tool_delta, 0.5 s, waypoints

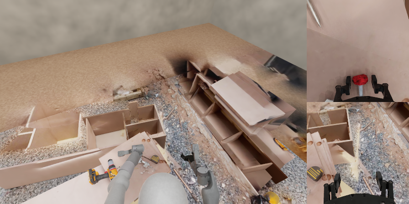R 272 1099 530, -11 58 81, 99 0 13, 70. L -150 1342 632, -22 95 24, -20 -28 94, 43. Camera 1403, 1 72 69, 100 -2 0

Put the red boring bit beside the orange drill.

L499501500501500500498
